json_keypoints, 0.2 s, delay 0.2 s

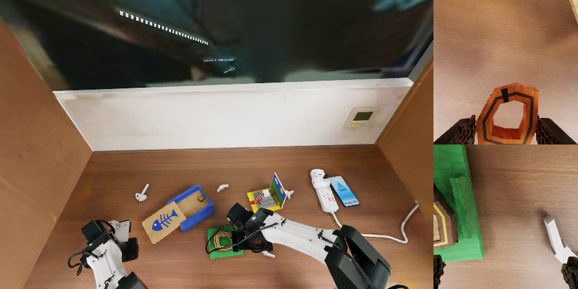R 218 -30 54, 9 2 -100, 3 -100 -2, 87. L 194 409 79, 31 5 -95, 22 -98 2, 41. Camera -49 68 882, 69 2 -72, 0 -100 -3
{"right": {"points": [206.9, -32.3, 173.6, 216.7, 23.6, 55.1, 219.7, -83.4, 53.2]}, "left": {"points": [156.7, 403.2, 192.9, 200.6, 379.3, 79.6, 187.2, 438.8, 78.3]}}

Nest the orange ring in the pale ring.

{"right": {"points": [224.5, -53.4, 194.0, 237.4, 10.4, 79.7, 216.5, -94.6, 69.4]}, "left": {"points": [167.0, 368.8, 244.0, 210.4, 343.5, 132.2, 213.0, 393.9, 133.1]}}
